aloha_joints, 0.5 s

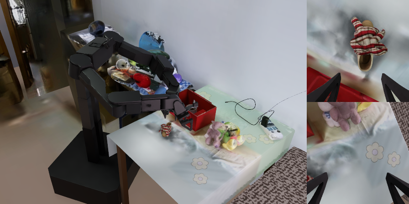R joints -76 29 78 -59 -67 3 63, 655 -202 201, 43 10 -89, 53 -83 16, 99. L joints 69 -5 -82 53 60 -44 -70, 511 -38 93, 1 -13 -99, -100 4 -2, 67. Camera 903 -1472 1230, -28 78 -56, 94 33 0
[1.202, -0.091, -1.437, 0.917, 1.055, -0.764, -1.223, 0.67, -1.325, 0.498, 1.361, -1.035, -1.171, 0.053, 1.092, 0.99]

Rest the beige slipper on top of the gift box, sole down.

[1.152, -0.054, -1.463, 0.842, 0.988, -0.779, -1.140, 0.68, -1.325, 0.499, 1.361, -1.035, -1.171, 0.053, 1.092, 0.99]
